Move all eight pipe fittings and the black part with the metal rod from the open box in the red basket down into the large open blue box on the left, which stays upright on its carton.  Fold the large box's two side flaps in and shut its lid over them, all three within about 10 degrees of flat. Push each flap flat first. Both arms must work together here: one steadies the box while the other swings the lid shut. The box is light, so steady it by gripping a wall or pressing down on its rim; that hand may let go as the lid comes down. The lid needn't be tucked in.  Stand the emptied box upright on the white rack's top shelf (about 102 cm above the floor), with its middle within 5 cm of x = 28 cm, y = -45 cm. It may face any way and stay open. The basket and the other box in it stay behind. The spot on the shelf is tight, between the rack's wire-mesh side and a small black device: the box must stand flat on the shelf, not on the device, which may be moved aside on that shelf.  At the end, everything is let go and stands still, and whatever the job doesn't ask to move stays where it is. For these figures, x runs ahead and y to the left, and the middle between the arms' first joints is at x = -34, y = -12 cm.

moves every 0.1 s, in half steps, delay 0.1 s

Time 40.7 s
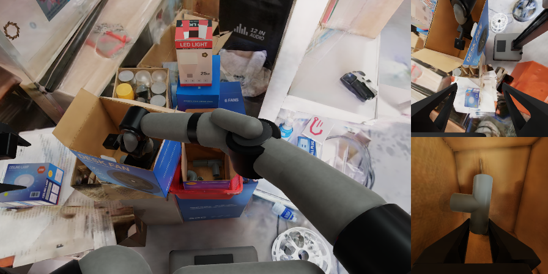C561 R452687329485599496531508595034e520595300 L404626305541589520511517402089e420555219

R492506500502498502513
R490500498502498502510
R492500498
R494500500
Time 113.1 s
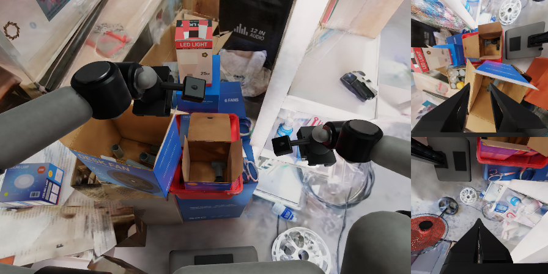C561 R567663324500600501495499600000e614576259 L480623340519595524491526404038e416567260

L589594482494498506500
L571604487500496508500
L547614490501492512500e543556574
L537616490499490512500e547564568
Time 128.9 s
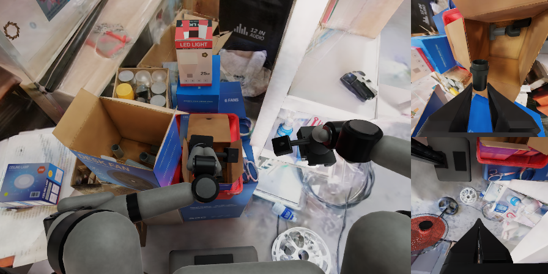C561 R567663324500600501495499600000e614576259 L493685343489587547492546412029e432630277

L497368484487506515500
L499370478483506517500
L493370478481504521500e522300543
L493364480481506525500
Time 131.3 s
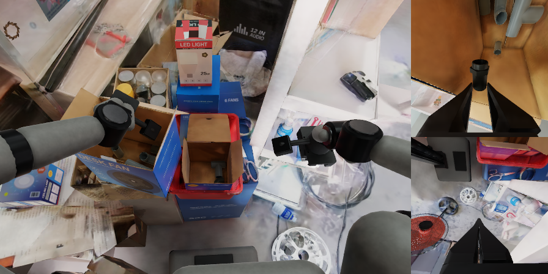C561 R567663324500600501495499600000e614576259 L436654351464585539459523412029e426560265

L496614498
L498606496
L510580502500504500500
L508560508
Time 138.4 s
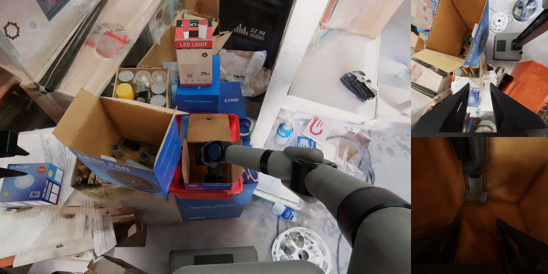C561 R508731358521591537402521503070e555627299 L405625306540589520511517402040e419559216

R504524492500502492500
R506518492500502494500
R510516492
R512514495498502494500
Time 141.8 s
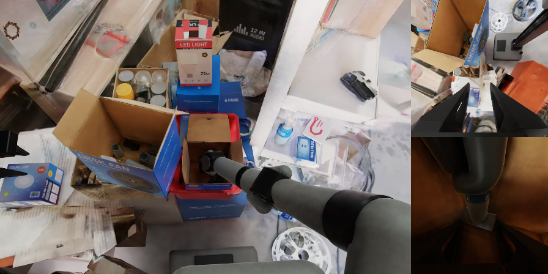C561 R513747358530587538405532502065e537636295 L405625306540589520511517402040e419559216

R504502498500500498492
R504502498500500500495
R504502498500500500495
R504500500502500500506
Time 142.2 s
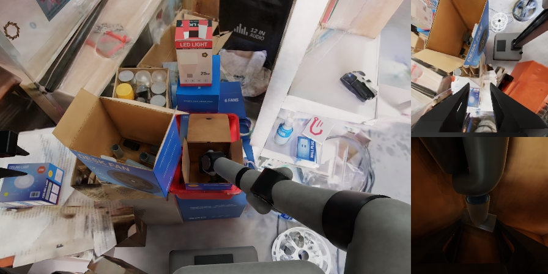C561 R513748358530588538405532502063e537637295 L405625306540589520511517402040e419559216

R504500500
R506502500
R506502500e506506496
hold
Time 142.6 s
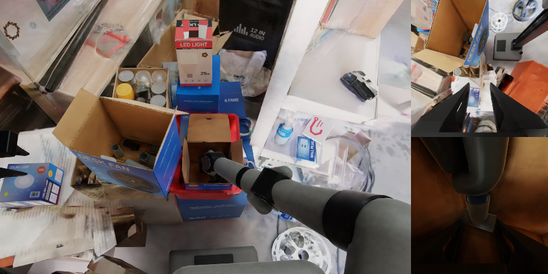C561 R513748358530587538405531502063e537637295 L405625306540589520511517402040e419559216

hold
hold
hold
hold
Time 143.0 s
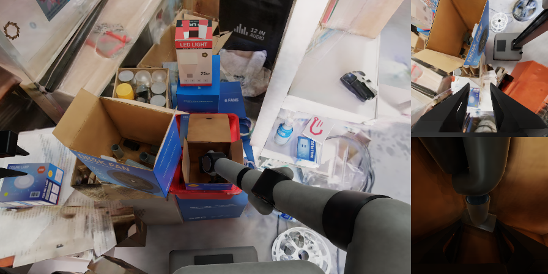C561 R513748358530587539405531502063e538637295 L405625306540589520511517402040e419559216

Re521520489
Re535540476
Re527542473
hold
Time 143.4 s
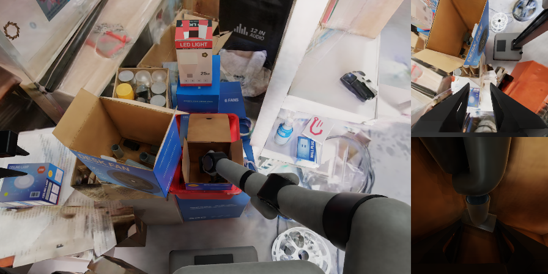C561 R513748358530587539405531502063e541641293 L405625306540589520511517402040e419559216

hold
hold
hold
hold
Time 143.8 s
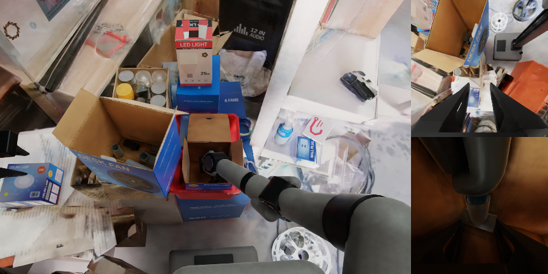C561 R513748358530587539405531502063e542642292 L405625306540589520511517402040e419559216

hold
hold
hold
hold
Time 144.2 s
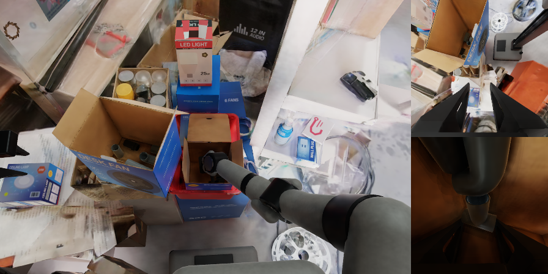C561 R513748358530587539405531502063e543643291 L405625306540589520511517402040e419559216

hold
R508486502500500498500
R516470507502500496500
R510452508498504498500
R502440508494508502500e543478516
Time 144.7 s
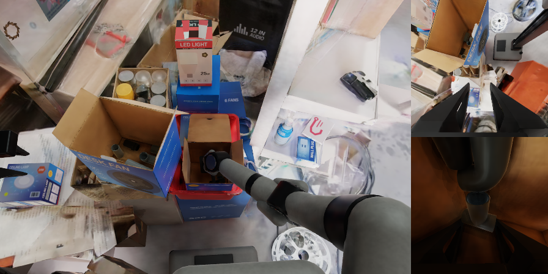C561 R515745358531587537405532503063e548644290 L405625306540589520511517402040e419559216

R489428512490508506500e537470524
R485422513488508509500
R490422510484504509500
R496424502478500509500
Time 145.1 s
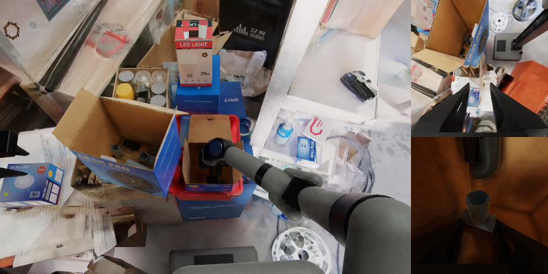C561 R513733356529592526404529503063e555641292 L405625306540589520511517402040e419559216

R496422498484498509500
R494416500492496510500
R492412496498494508500
R496408496500496506500
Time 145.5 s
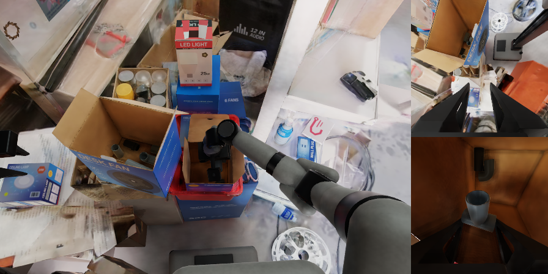C561 R511719353522596515403523498063e563637294 L405625306540589520511517402040e419559216

R496392504504496502500
R496378508506496500500e543432526
R494370510506500502500e539414532
R495364514504506500500
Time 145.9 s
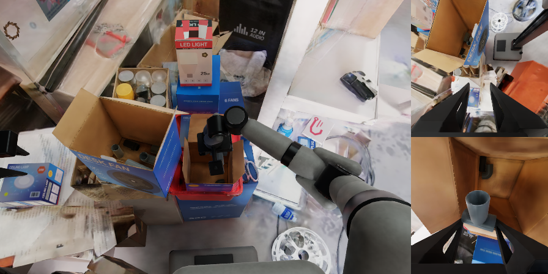C561 R510699351520597515402521494063e572630296 L405625306540589520511517402040e419559216

R497364512500510500500
R492368506498512504500e517408525
R490368504498516504500e513378527
R490364506498518502500
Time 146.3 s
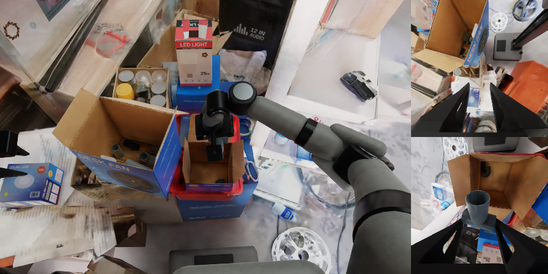C561 R510674351520597511402520500063e576614301 L405625306540589520511517402040e419559216

R478366499496520504500
R478370493496522504500e488370505
R475374489494524502500
R468372492494528506500
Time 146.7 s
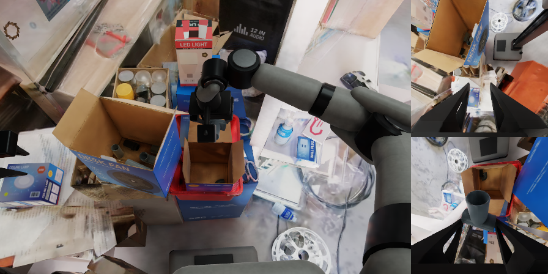C561 R506649349518598503402518512063e575590303 L405625306540589520511517402040e419559216

R457382484492532506500
R447394473490532506500e455398482
R437414467490532506500
R433426473492534508500
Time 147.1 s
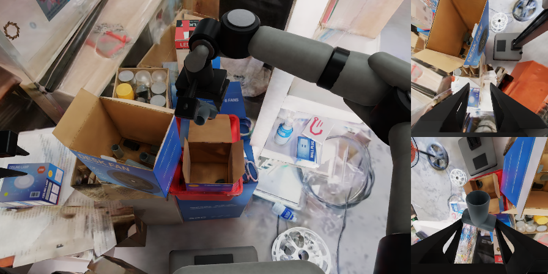C561 R499628345514599491407516532063e570572301 L405625306540589520511517402040e419559216

R427450471490534510500
R427458473492536510500e453454488
R423468474498536510500e449450484
R423476480504536508500
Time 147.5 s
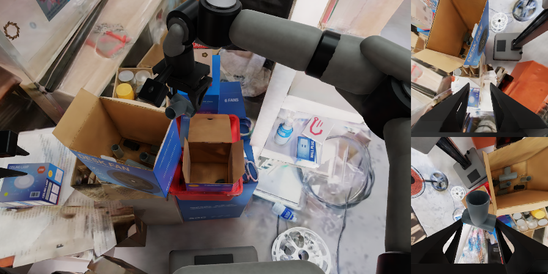C561 R487619340503598481417513554063e562564300 L405625306540589520511517402040e419559216

R425496480504534508500
R429512483504536508500
R433524483506536506500e454488494
R433530483508534506500e452492496
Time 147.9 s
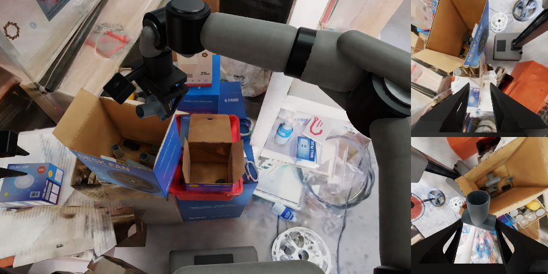C561 R473619337492598483433508574063e555561299 L405625306540589520511517402040e419559216

R437538487512534507500
R440544491512534507500
R447560487510534504500
R449570486510532502500
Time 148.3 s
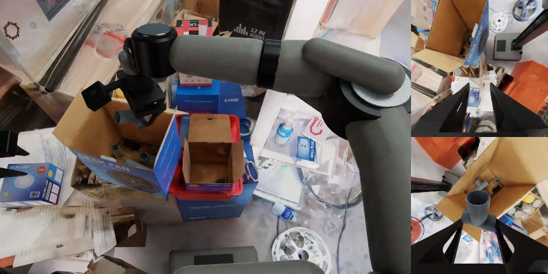C561 R461626336483598493453498588063e547563300 L405625306540589520511517402040e419559216

R456578492512534501500
R460584498514536501500
R468600498516534499500
R472612495514532497500
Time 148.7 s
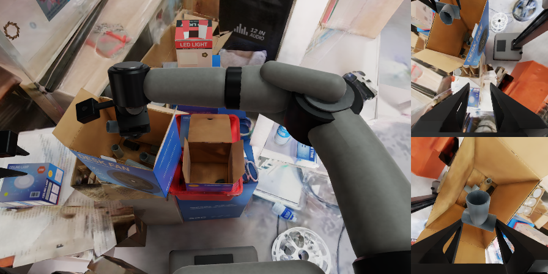C561 R453641337480598507476488597063e538575303 L405625306540589520511517402040e419559216

R480620491510526496500
R484620491508520496500
R494606496508512496500
R500590502508506496500
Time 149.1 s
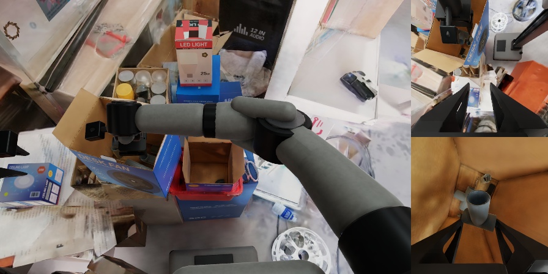C561 R450665337483597516494483598063e531594305 L405625306540589520511517402040e419559216

R500566504506500496500
R498552506506498498500
R496536506508498498500
R496528508508498498500
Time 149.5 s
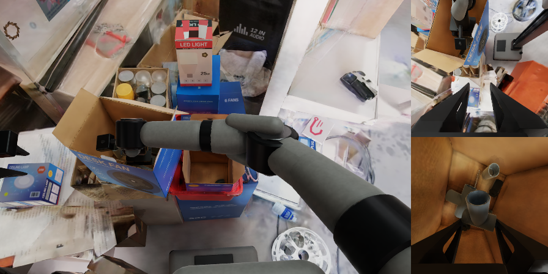C561 R451679338485597518496481598063e529603304 L405625306540589520511517402040e419559216

R496512506506498498514
R496498504506498500512
R496492504506498500508
R496492502
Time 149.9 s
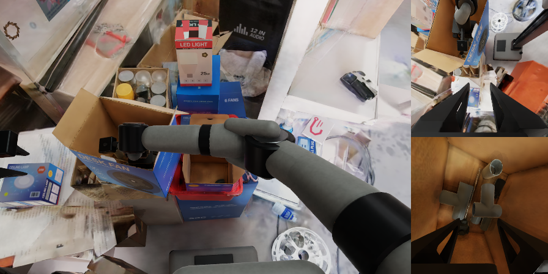C561 R451682338485597520495479598074e528605303 L405625306540589520511517402040e419559216

R498494504
R500494504
R502496504
hold
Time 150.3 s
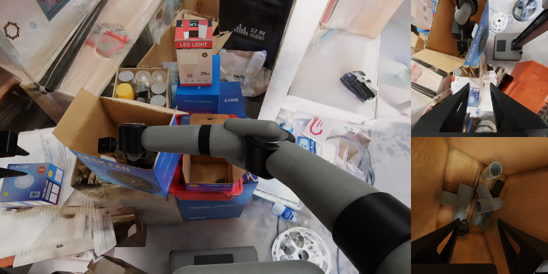C561 R450682339485597521495478598074e528605303 L405625306540589520511517402040e419559216

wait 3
R502474506502500498500
R502448510504500498500
R502420510
R506410506
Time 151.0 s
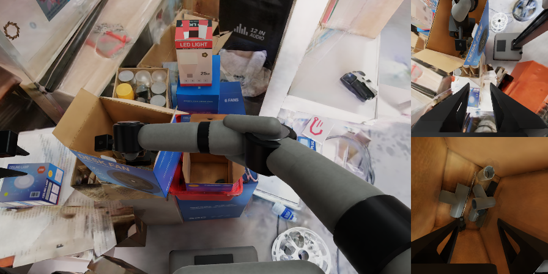C561 R450675340485596525493474596074e528601304 L405625306540589520511517402040e419559216

R512398505496504504500
R514394499496506506500
R526396499491508512495
R534400498489508516495
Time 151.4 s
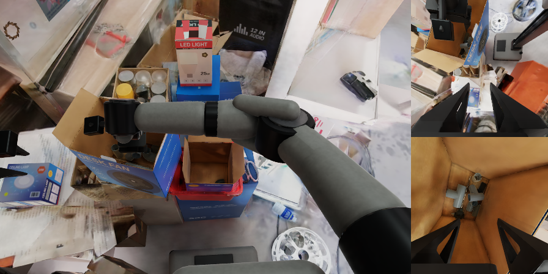C561 R451654340482595525495474596073e534592306 L405625306540589520511517402040e419559216

R552406498485510519500
R562412495483510523500e594476508
R579422490483508527500e614484503
R590428494485506527500
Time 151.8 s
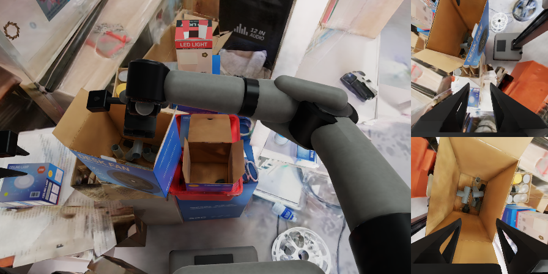C561 R460635338469594517503483599069e549587308 L405625306540589520511517402040e419559216

R601450489481502527500
R613476481475500523500
R617512480473498515500
R615530483474496509500
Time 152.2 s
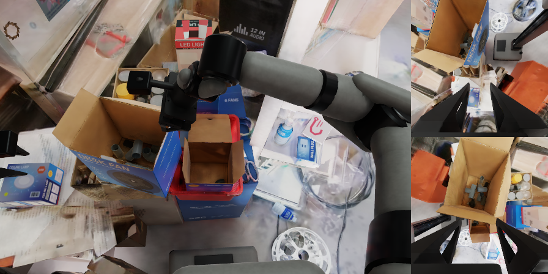C561 R479626335454588506504495600069e574585304 L405625306540589520511517402040e419559216

R597552481474492501500e583478448
R585568482476490493500e554482459
R567582485477488487500
R554582495481488485500
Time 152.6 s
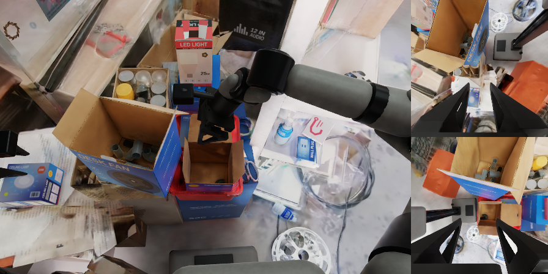C561 R497637331455589488498512599069e589583295 L405625306540589520511517402040e419559216

R544598496481488479500
R534600498483488477500
R518604501487488475500
R506604500487488475500
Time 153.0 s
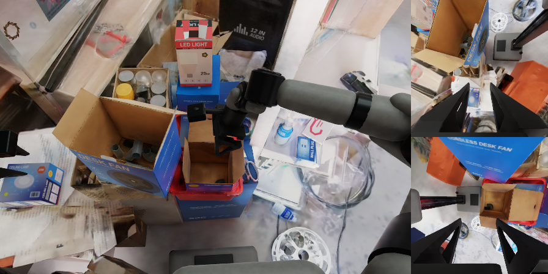C561 R508657332471593476494523597069e587586296 L405625306540589520511517402040e419559216

R502608502487490473500
R498612502489492473500
R494600502491494478500e437560527
R494588500491496482500e443558519
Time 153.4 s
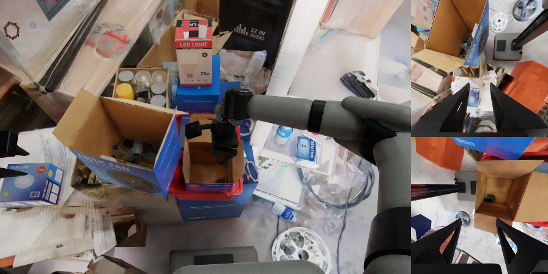C561 R510679335492595471494529596069e575593302 L405625306540589520511517402040e419559216

R496572498493500488500
R500562496494500490500
R500546500496500496500
R500536500498500498500
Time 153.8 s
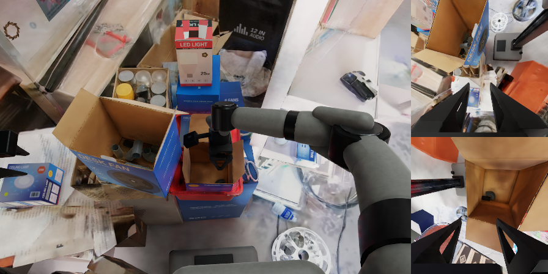C561 R511693336501595469497531595069e567601305 L405625306540589520511517402040e419559216

R500520498
R496508496
R494502498
R496502498
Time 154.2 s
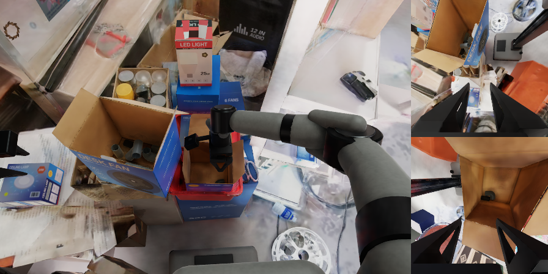C561 R511696336502595468498532595069e565604305 L405625306540589520511517402040e419559216

R496502498
R496502498
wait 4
Re514526495
Re525552487
R500500492e529568481
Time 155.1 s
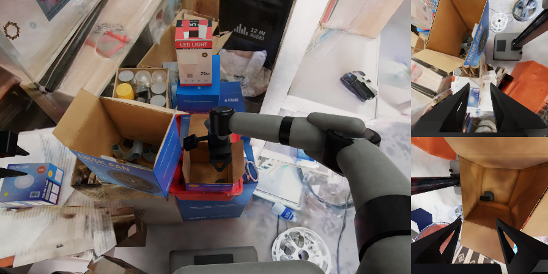C561 R510697336502595469495531595069e566606304 L405625306540589520511517402040e419559216

R512504497e523556483
R504500494496506502500
R494494494496504504500
R494492496
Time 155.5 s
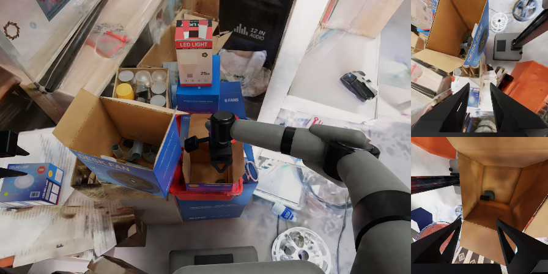C561 R511698336503595469496531595069e569613303 L405625306540589520511517402040e419559216

R500496496
hold
hold
hold
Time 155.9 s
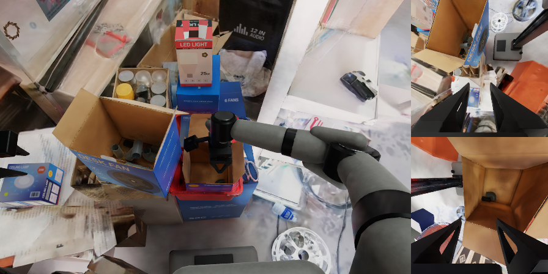C561 R511697336501595468496532595069e570615302 L405625306540589520511517402040e419559216

hold
hold
hold
R500528496498502500510
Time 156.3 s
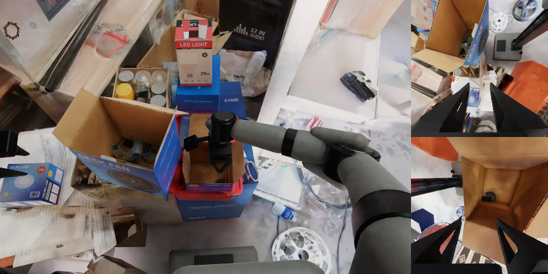C561 R511697336501595468496532595069e570616302 L405625306540589520511517402040e419559216

R498554490496506502510
R501578488498506502505
R492578494502502504500
R490560500502502504500
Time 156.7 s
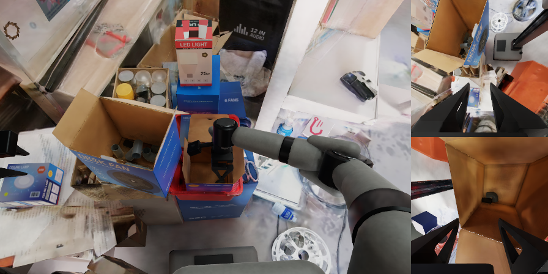C561 R513708334500594466501534594078e569622300 L405625306540589520511517402040e419559216

R492560500504502504500
R492566502506502502500
R492552498
R490550494504500502500
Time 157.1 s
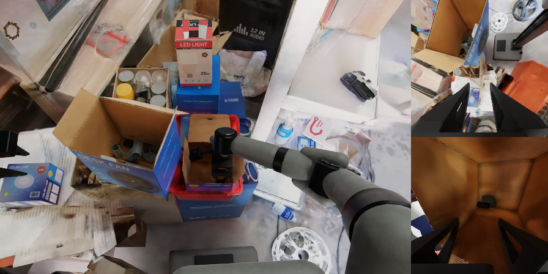C561 R513720334498594467504533594078e566629297 L405625306540589520511517402040e419559216

R488548501508498502500
R492546502506498500500
R492542496
R490532504506498500500
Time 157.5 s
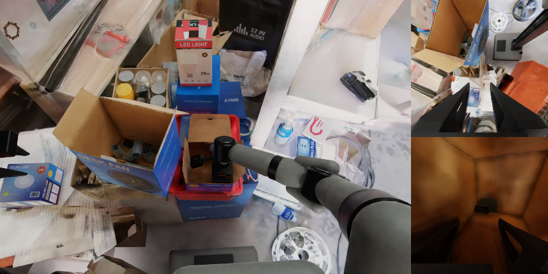C561 R513729333499595468505532595078e563634295 L405625306540589520511517402040e419559216

R490526506506498500500
R490522502
R492512504
R494510506504496500500
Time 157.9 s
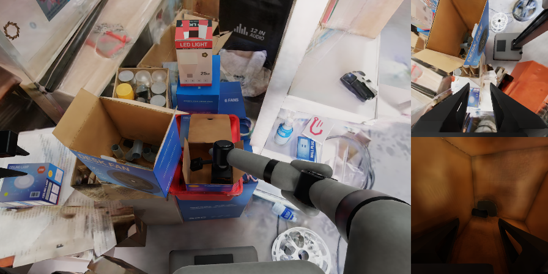C561 R513734332500595469505531595078e560636295 L405625306540589520511517402040e419559216

R494510508506496500500
R494512506
R496510506504498500500
R498510508
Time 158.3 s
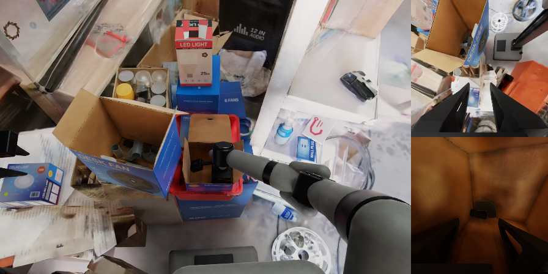C561 R514736333501596471505529596078e559637294 L405625306540589520511517402040e419559216

R494510508504496500500
R494508506
R492504506
R492500506
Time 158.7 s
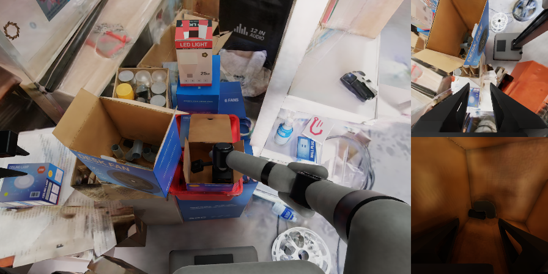C561 R514738333502596471504529596078e558637294 L405625306540589520511517402040e419559216

R492500506
R494500506
R494500506
R494500504
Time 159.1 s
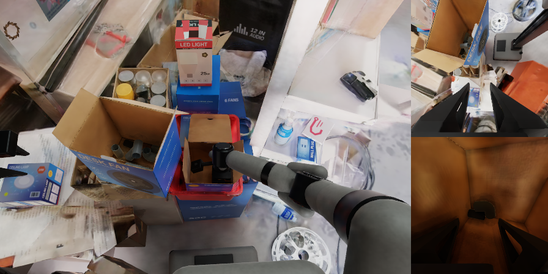C561 R514738333502596472504528596078e558637294 L405625306540589520511517402040e419559216

R496500502
hold
hold
hold
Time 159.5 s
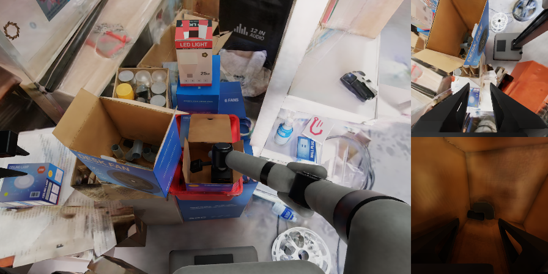C561 R513738334501596472503528596078e558637294 L405625306540589520511517402040e419559216

R498512498506500498492
R496522494514500497492
R496524492512502497500
R498518494508502498500
R502518500
